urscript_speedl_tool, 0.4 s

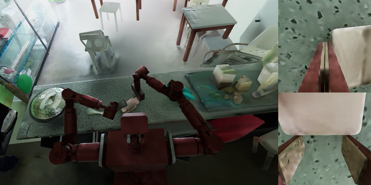R -30 1072 644, 2 100 0, -50 1 87, 42. L -185 1073 547, -4 93 37, 86 -16 48, 0. Camera 1124, -2 84 55, 100 2 0

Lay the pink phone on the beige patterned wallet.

speedl(in_tool([-0.005, 0.002, 0.018, 0.00, -0.01, -0.01]), a=5) # right
rq_move(114) # right
speedl(in_tool([-0.005, -0.006, 0.014, 0.01, -0.01, -0.01]), a=5) # left
rq_move(255) # left
